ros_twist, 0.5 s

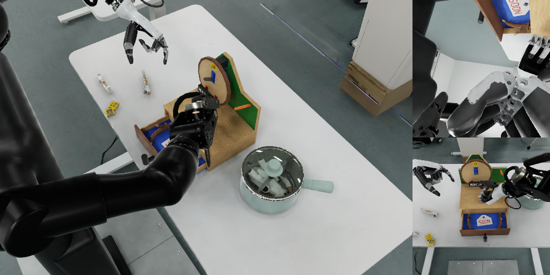R 535 21 139, 89 45 -8, -9 0 -100, 24, tips -67 134 179, -67 173 195, -65 125 143, -84 131 130, -103 137 119. L 410 143 257, -45 -76 -48, 89 -39 -22, 83, tips 36 92 194, 36 202 204, 45 124 154, 66 127 145, 87 134 139. Camera 105 -620 998, 32 50 -81, 84 -55 0

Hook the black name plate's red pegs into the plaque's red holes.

right_twist: {linear: {x: 0.008, y: 0.001, z: -0.005}, angular: {x: 0.00, y: 0.00, z: 0.00}}
right_gripper: {position: 0.000}
right_thumb: {thumb_x: 0.000, thumb_y: 0.000, thumb_z: 0.000}
right_index: {index_x: 0.000, index_y: 0.000, index_z: 0.000}
right_middle: {middle_x: 0.000, middle_y: 0.000, middle_z: 0.000}
right_ring: {ring_x: 0.000, ring_y: 0.000, ring_z: 0.000}
right_little: {little_x: 0.000, little_y: 0.000, little_z: 0.000}
left_twist: {linear: {x: 0.000, y: 0.000, z: 0.000}, angular: {x: 0.00, y: 0.00, z: 0.00}}
left_gripper: {position: 0.088}
left_thumb: {thumb_x: 0.000, thumb_y: 0.000, thumb_z: 0.000}
left_index: {index_x: 0.000, index_y: 0.000, index_z: 0.000}
left_middle: {middle_x: 0.000, middle_y: 0.000, middle_z: 0.000}
left_ring: {ring_x: 0.000, ring_y: 0.000, ring_z: 0.000}
left_little: {little_x: 0.000, little_y: 0.000, little_z: 0.000}
